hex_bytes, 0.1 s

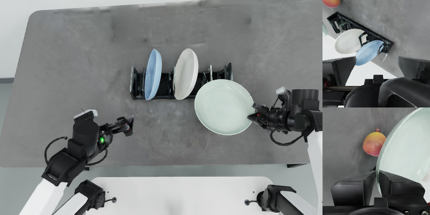R 235 765 252, -51 78 35, -71 -62 34, 5. L -182 723 232, 37 66 65, -85 53 -6, 87. Camera 916, -7 93 36, 100 7 0

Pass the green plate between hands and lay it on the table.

8AF8B786A81982A78CFFF86175182F7E09987A5021
